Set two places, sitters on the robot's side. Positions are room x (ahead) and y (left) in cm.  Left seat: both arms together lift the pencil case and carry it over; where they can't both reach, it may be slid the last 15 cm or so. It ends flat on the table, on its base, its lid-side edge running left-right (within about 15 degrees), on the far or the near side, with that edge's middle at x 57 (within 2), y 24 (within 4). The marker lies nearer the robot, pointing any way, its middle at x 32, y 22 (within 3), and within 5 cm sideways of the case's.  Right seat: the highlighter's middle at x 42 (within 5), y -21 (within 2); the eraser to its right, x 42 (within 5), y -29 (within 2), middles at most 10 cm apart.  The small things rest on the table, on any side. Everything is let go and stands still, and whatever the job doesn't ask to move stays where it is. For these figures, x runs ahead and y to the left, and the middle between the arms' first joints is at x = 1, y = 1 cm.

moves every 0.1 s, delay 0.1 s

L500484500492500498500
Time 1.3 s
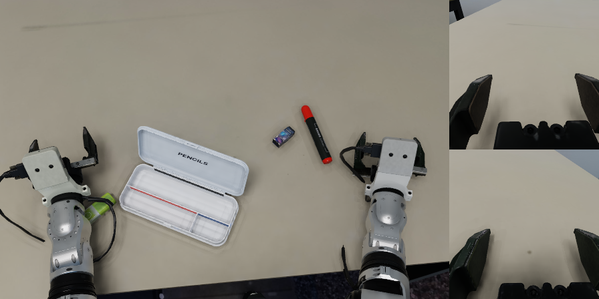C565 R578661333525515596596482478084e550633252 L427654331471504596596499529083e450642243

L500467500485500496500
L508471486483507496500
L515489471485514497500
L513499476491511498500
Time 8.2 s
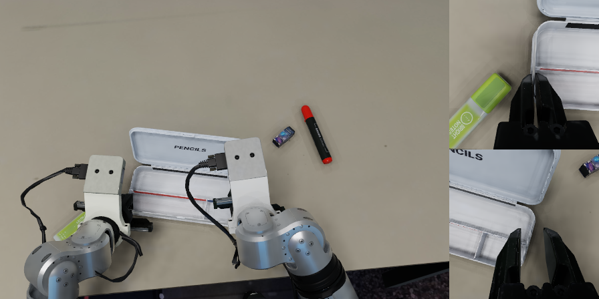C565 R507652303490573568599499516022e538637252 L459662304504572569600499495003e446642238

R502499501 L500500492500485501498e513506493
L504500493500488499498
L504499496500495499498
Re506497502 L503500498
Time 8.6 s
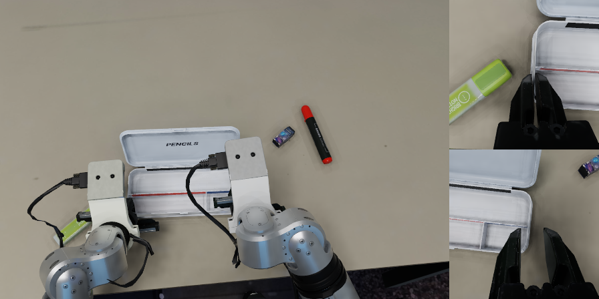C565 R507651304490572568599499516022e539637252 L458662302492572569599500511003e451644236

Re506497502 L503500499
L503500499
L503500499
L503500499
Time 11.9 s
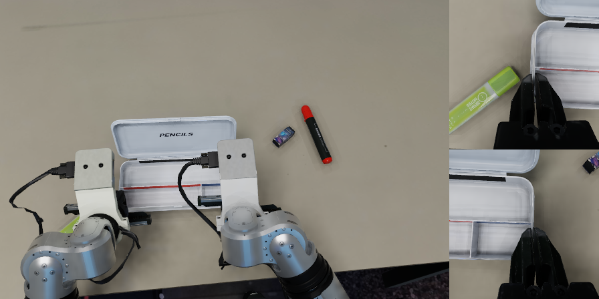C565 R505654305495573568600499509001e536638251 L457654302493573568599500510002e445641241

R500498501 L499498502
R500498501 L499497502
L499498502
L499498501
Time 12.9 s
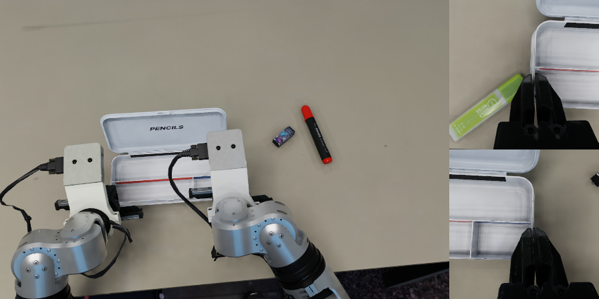C565 R500653309493572569599499512001e533635255 L452653305491572569599500513002e443639242

R472503519500495500499 L472502510499494500498e477487499
R473502519500495499499 L473502510499494500498
R473503519500495499499 L474503511499494499498
R470502521500495499499 L470502512500494499498
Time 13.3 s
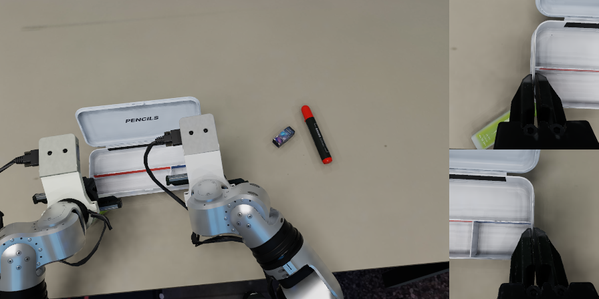C565 R491653315488572568598499518001e528630261 L443654308487572568598500519002e436636242

R471502519500495500499 L471502511500494500498
R471504520500495500499 L471503511500494500498
R469505522500495500499 L469504512500493500498
R471505520500495500499 L471503511500494500498
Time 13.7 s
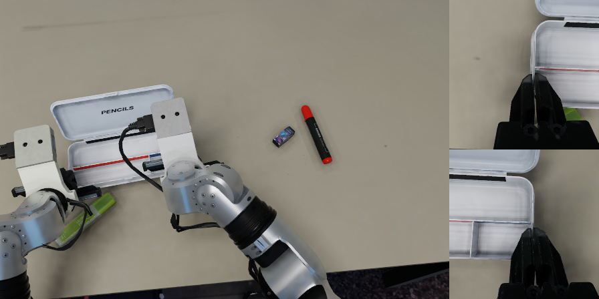C565 R480654322484573567597498525001e521622266 L433654312483572567597500525002e433632243

R480516514500497500499 L479514508500495500498
R486526510500498501499 L485524506500496500498
R492524507 L491523504
R497517504 L495517503
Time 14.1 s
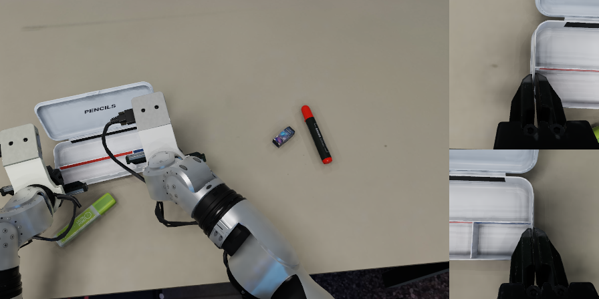C565 R473660326482574565596499528001e511614267 L426660314479573565595500530002e431631243

R499508502 L497508502
R500505500 L498504500
R500505497500498498520 L498503499500500500519
R501505497499498498520 L499503498499500500519
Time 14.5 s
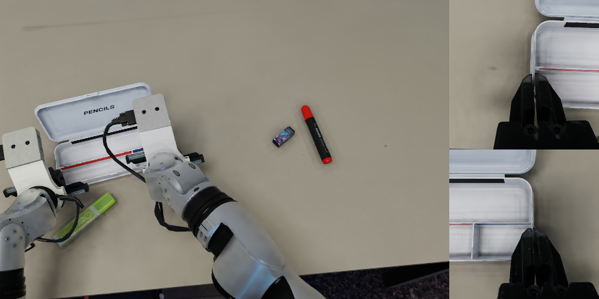C565 R472662327481572566596501527004e507611266 L426662315479572566595499531005e431631242

R499501499501498498513 L497503497499499501513
R502499502 L496503497
R502499502 L497502498
L498500499
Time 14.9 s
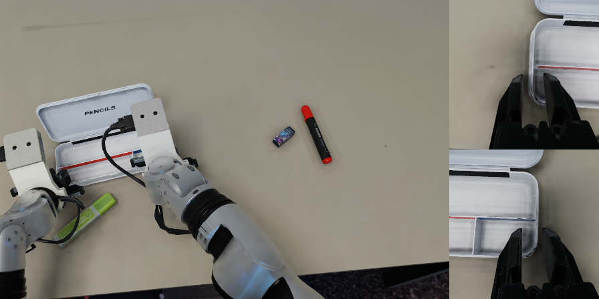C565 R472663326480573565596500529020e508612266 L426663314479572566595499531020e431632242

hold
R500489501 L499489500
R500478500 L500478500
R498470497 L503470498
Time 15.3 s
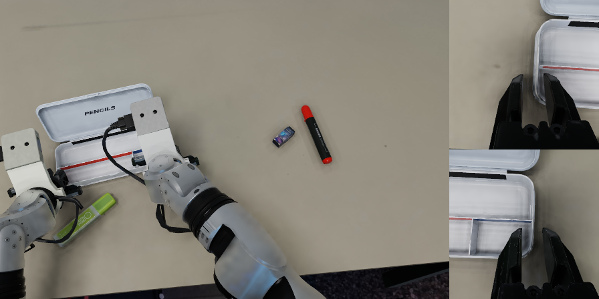C565 R473661327481572566596498529020e509612266 L425661314477573565595501532020e431631242

R496469492 L504468495
R496480493 L503479496
R497490495 L503489499
R498497498 L502496501
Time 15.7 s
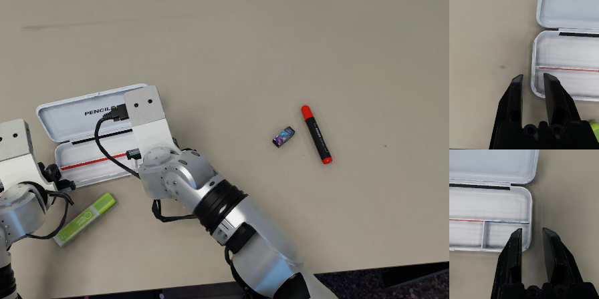C565 R472653325481572567595497530020e513614268 L425653313477573565595501532020e431630244

L502496501
L502497502
L502497502
L501498501
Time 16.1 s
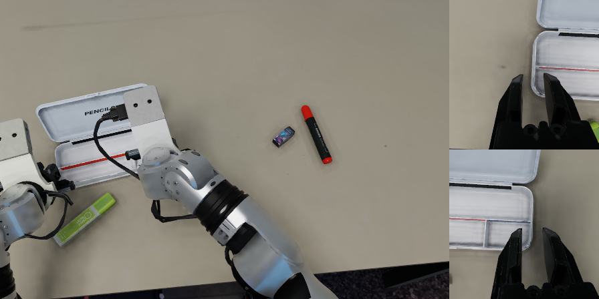C565 R472652325480572566595498530020e513614268 L425653313478572565595501532020e431630244

hold
hold
hold
hold
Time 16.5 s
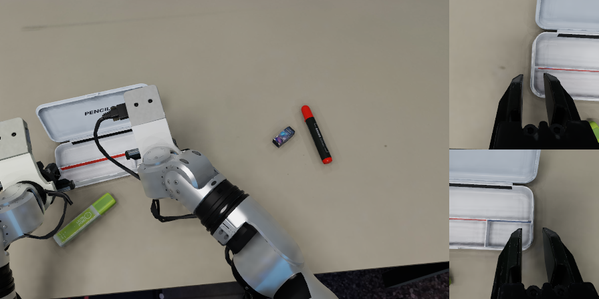C565 R472652325480573566595499530020e514614268 L425653313478572566595500532020e431630244

R514500502501506501540 L515499498500502500540
R528501505502511501540 L530498496499503499540
R532500505503512501526 L537499495499503499539
R531497505504512501508 L537498495499503500520
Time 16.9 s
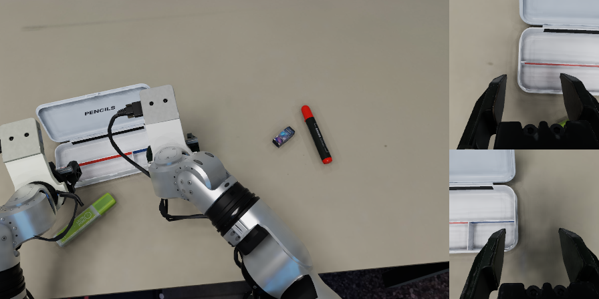C565 R479653326486572568598499521055e517618268 L432652312480573566596500530059e434632245

R533497505504513501500 L538498494499503500508
R532498505504513501500 L538499494499504500500
R533498506505513501500 L533509495499503500500e512508498
R536498506505514501500 L528519496500503501500e510509493
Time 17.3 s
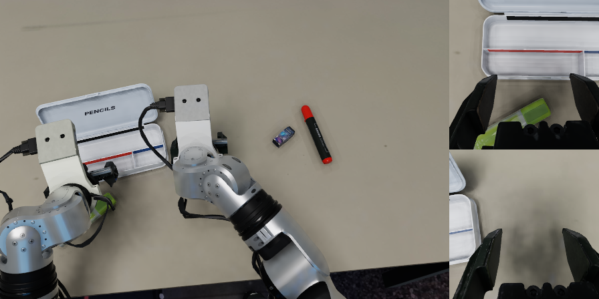C565 R491653328497569573600499506060e523622266 L445652311483573566596499527073e440636247

R533498506504513500500 L522521497
R533498506504514500500 L512519498
R537499507504515500500 L505518500
R535499506504514499500 L502517499
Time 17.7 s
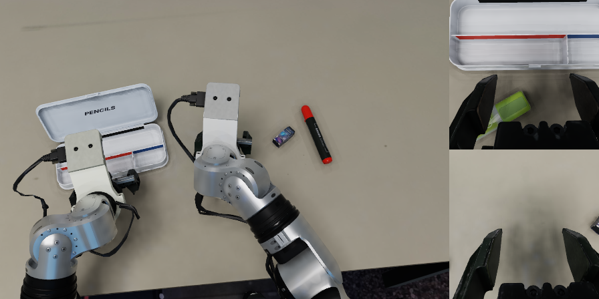C565 R503653331509566575599499489060e528625265 L451658311484573566597499525073e443638245

R536499506505514499500 L500512503
R538500506505514499500 L498507507
R536500506504513499500 L498504508
R536499506504514498500 L498503511499497501500
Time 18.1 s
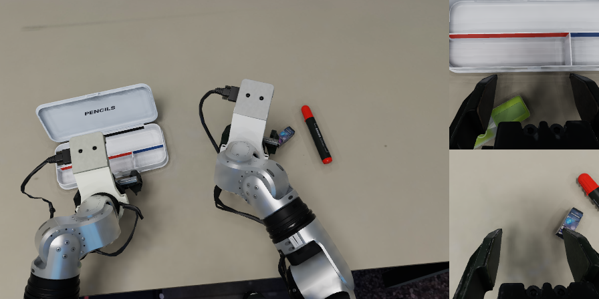C565 R516653333521562575596500473060e532627264 L451661312484573567597499524073e443638244

R540501505503515498500 L499503513500495501500
R538502504503514497500 L499504512501494501500
R524502502502509498500 L497504518501495501500
R510502501501504499500 L495504525502496502500
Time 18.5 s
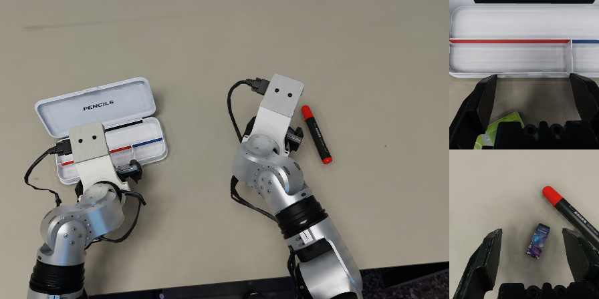C565 R527653336534559573591500458060e534626264 L450661317481572567596498530073e444637248

R505501500 L492504530502498502500
R504501500 L490505530
R503501500 L488505530501503503500
R503501500 L488506530501505503500
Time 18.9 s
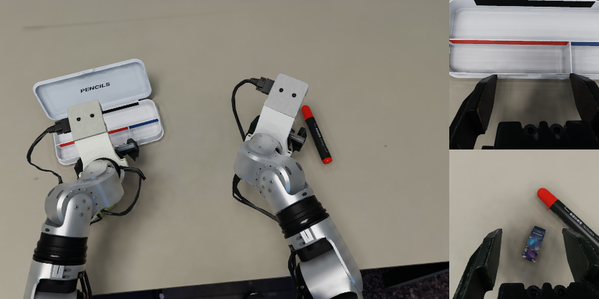C565 R528653336535559573590500456060e534626264 L448661328479570569595498531073e445632255

R503501500 L486506528502509503500
L486506526502511502500
L488506519502512502500
L490506514501512503500
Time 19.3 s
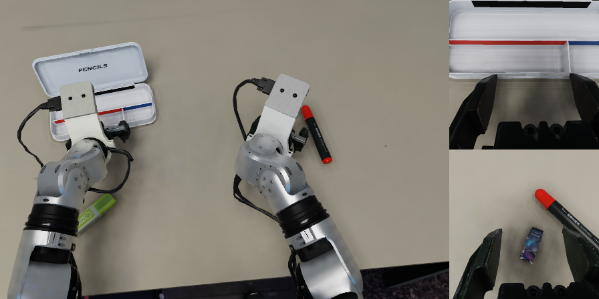C565 R529653336536558573590499456060e534626264 L443661338487567573598497521073e444624261

L494504507500508503500
L496502503500503503500
L500497489
L502492480
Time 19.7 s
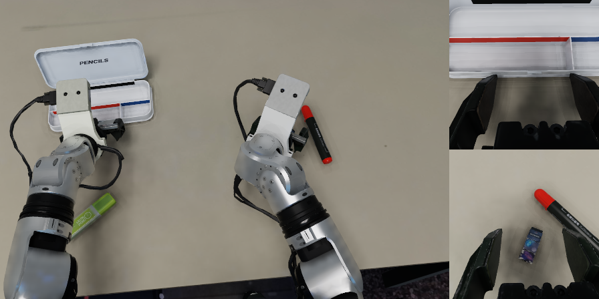C565 R529653336536558573590499456060e534627264 L440663340491567574599499513073e444621263

L507489484
L511481492502503499500
L505481492
L503484490
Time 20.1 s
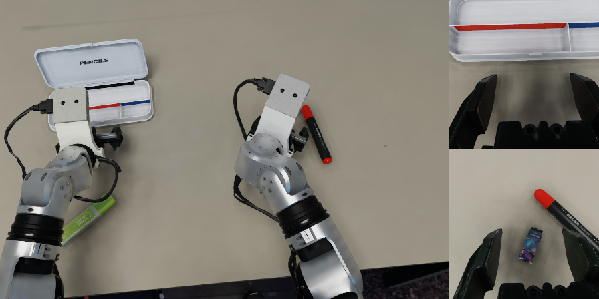C565 R529653336536558573590499456060e534627264 L441659334491566574599500512073e439625257

L504486492
L503488494
L502491495
L501492495
